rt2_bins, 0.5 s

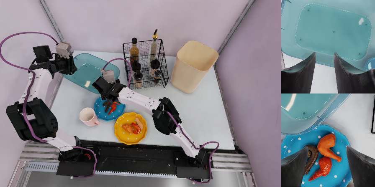R 341 168 96, 68 22 -70, 30 -95 -1, 66. L 431 386 206, 78 -20 -59, -24 -97 1, 30. Camera -114 -8 864, 51 0 -86, 4 -100 2

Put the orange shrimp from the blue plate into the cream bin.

0 128 128 128 129 127 127 56 128 128 128 128 128 128 167
